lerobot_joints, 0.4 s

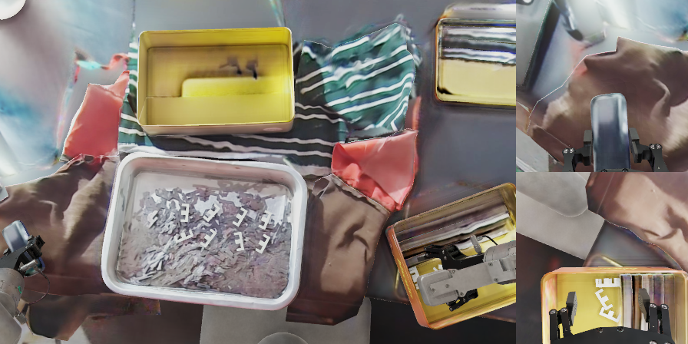R joints 87 86 -111 -126 15 8 65, 214 -215 101, -17 37 -91, 91 41 0, 69. L joints 61 34 -44 -123 -84 44 34, 208 522 50, 42 29 -86, 57 -82 1, 40. Camera 186 86 1000, 21 2 -98, 8 -100 0
{"right_j1.pos": 86.9, "right_j2.pos": 85.7, "right_j3.pos": -110.8, "right_j4.pos": -126.5, "right_j5.pos": 14.7, "right_j6.pos": 7.9, "right_j7.pos": 64.9, "right_grip.pos": 98, "left_j1.pos": 60.7, "left_j2.pos": 34.4, "left_j3.pos": -44.1, "left_j4.pos": -122.7, "left_j5.pos": -84.4, "left_j6.pos": 44.3, "left_j7.pos": 34.3, "left_grip.pos": 57}

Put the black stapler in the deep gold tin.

{"right_j1.pos": 86.9, "right_j2.pos": 85.7, "right_j3.pos": -110.8, "right_j4.pos": -126.5, "right_j5.pos": 14.7, "right_j6.pos": 7.9, "right_j7.pos": 64.9, "right_grip.pos": 99, "left_j1.pos": 59.4, "left_j2.pos": 35.5, "left_j3.pos": -41.2, "left_j4.pos": -124.1, "left_j5.pos": -81.8, "left_j6.pos": 42.1, "left_j7.pos": 33.5, "left_grip.pos": 41}
